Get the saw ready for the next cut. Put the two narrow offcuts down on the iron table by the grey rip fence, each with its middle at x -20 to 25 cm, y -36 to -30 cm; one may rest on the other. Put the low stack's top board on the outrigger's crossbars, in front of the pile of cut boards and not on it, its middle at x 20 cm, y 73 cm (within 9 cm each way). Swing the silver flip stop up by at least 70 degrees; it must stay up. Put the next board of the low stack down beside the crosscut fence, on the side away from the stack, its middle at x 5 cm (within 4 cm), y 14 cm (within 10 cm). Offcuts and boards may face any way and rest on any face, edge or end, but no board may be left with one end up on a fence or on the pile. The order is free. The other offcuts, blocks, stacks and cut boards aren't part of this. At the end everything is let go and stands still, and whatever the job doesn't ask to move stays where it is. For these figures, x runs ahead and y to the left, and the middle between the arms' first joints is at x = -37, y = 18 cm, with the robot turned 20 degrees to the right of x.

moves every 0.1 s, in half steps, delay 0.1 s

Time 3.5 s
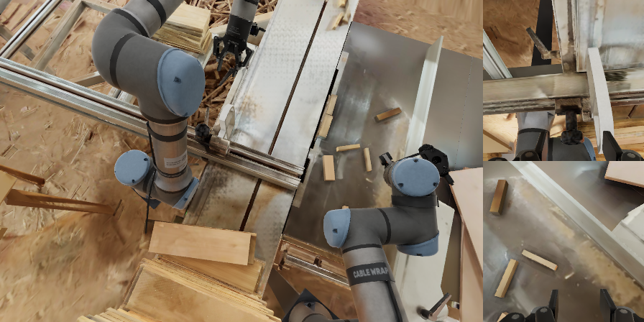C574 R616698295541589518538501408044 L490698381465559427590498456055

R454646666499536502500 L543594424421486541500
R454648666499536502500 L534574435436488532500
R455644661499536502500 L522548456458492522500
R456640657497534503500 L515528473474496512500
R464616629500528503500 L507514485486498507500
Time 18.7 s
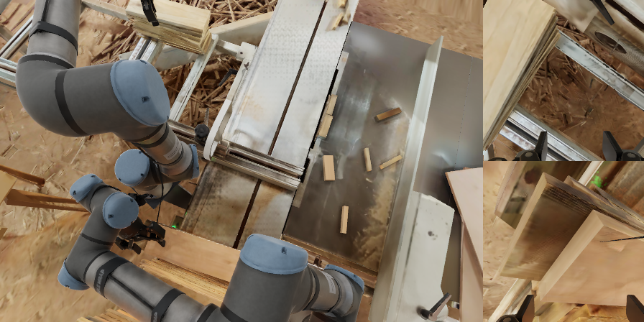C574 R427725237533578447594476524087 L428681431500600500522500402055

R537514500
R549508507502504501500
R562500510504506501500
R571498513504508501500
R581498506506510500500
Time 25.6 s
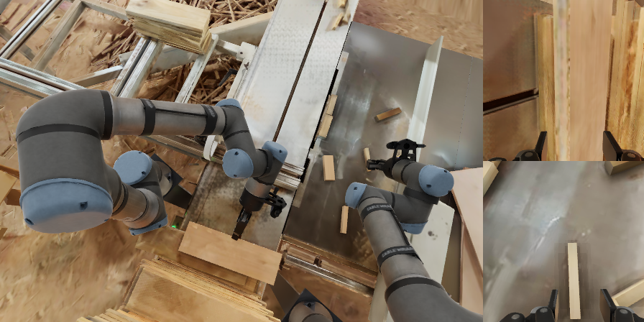C574 R628739315502591542600500496044 L494724248462555426480417448055

R498554530 L480536446479498509500
R500540521 L480522446488500505500
R500526513 L482512453493500502500
R499514507 L485506461
R500508503500502500460 L491492474
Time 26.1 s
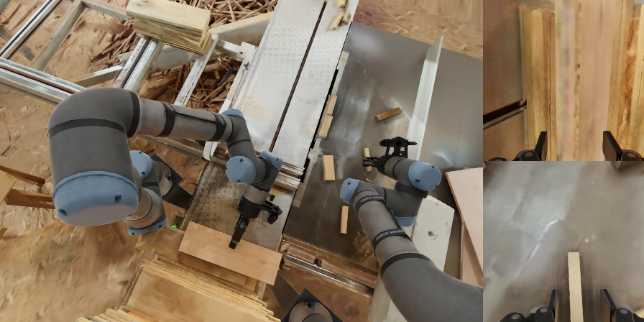C574 R628746318502591542600500495044 L492728240460547421483412456055

R499502502500502500460 L493478484
R500500500500502500460 L496458489
L495442490
R498500499500500500473 L500436494
R498500499500500500488 L501434498
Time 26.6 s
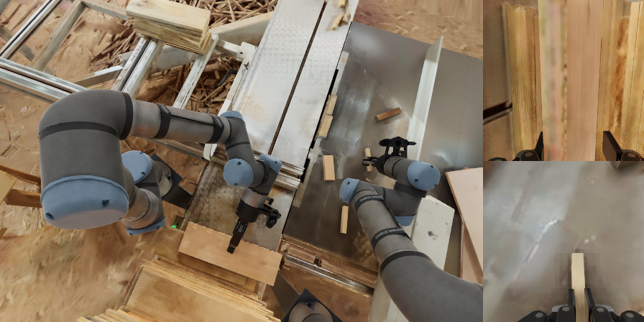C574 R628746319502591542600500495012 L491723238460547421484412456055

R498500499500500500488 L502448501
R498500499500500500488 L503464503
L502478504500500500460
L502488504500500500460
L502494504500500500460
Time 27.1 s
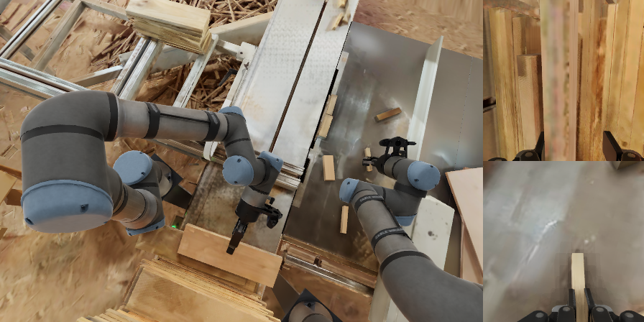C574 R628746319502591542600500495012 L491717238460547421484412456055

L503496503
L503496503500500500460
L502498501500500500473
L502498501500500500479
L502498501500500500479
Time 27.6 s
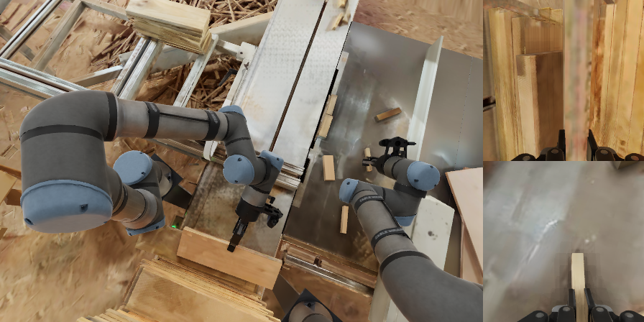C574 R628746319502591542600500495012 L491717238460547421484412456021

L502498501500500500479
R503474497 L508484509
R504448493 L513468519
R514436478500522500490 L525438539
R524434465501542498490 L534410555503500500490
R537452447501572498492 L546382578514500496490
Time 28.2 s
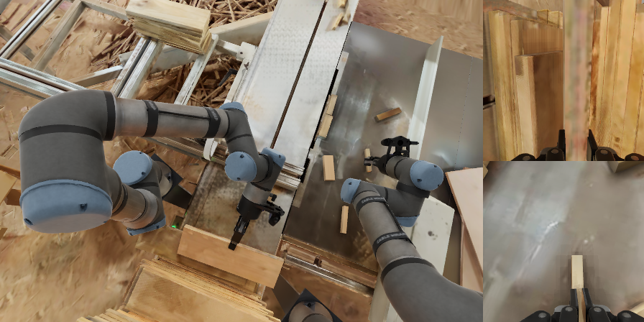C574 R629740317504591542600500490002 L493712241460547421484412456021

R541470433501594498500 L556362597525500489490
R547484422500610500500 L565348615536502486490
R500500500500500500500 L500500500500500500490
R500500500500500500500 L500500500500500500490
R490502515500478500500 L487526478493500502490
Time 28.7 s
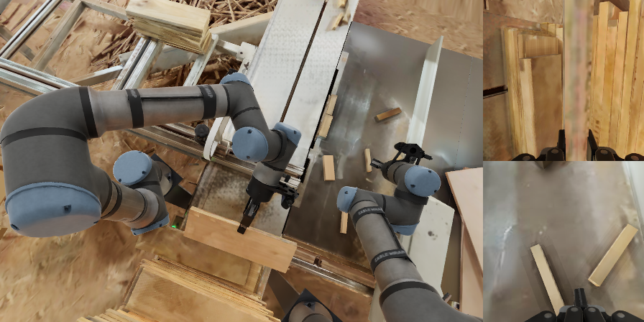C574 R633737309519591537589500455000 L499698251461554426481416449021

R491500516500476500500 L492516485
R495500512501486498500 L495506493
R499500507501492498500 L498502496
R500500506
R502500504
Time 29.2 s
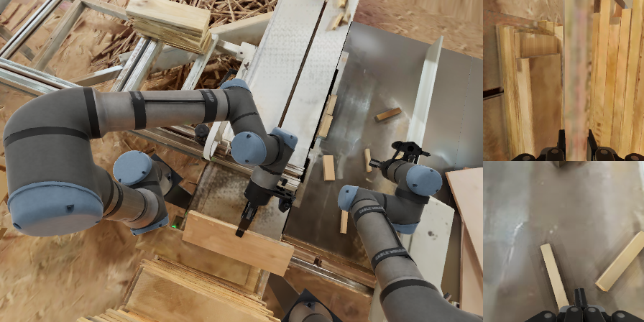C574 R632737311515591538593500464000 L498700250461553425481415451021

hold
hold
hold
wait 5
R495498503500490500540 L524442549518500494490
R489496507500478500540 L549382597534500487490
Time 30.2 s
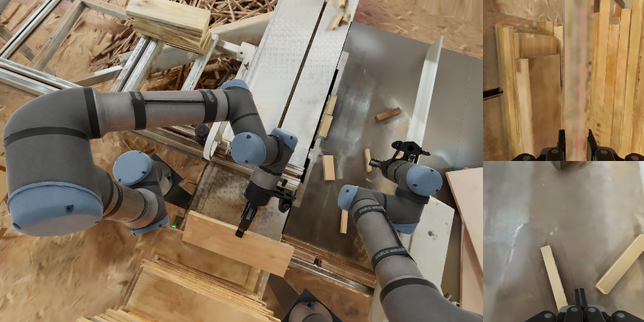C574 R632737311515591539593499464000 L498700249461553425481415450021

R480494514502458501540 L567344628547502482490
R475492521502444501540 L577326644554502480490
R474500525502440501528 L573328649555502478490
R475508526500444500512 L566334651555502478490
R481526529501458498500 L549354659552502479490
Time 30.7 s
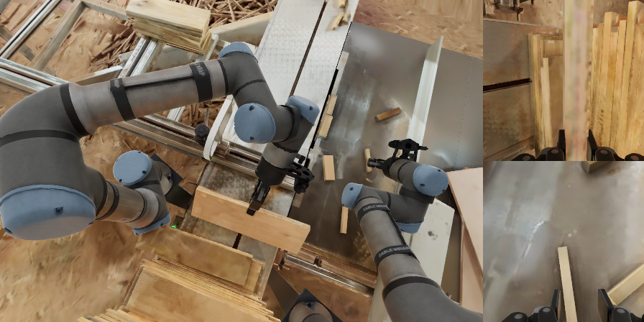C574 R629737314505591542599500488040 L509677269466573441473432432021

R488542529500474500500 L534370667551500480490
R492550528500486500500 L507396681548500480490
R497554529500492500500 L486418693544500482490
R499546523 L463442705543500484490
R499538517 L448458713540500484490
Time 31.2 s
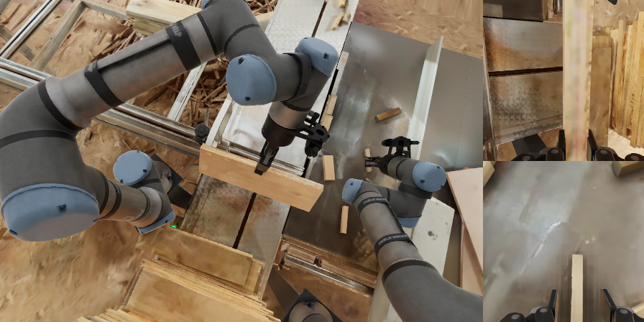C574 R628743318501591542600500499044 L511661295474589462467454417021

R498524512 L437468720540500484490
R498514506 L430474722539500485490
R497506503500500500460 L426478723539500485490
R499502502500500500460 L425480725537500487490
R499500502500500500460 L420484721536500486490
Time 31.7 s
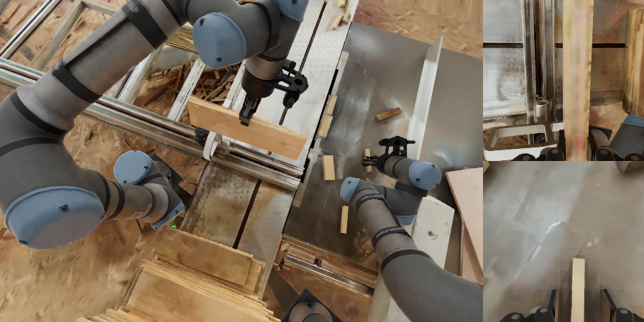C574 R628746319500591542600500499043 L502657328482596480464475410021

L419488717534500487490
R497500500500500500472 L409502706532500487490
R497500500500500500488 L403516695529500490490
R497500500500500500488 L390536679523500491490
R497500500500500500488 L380554666519500493490
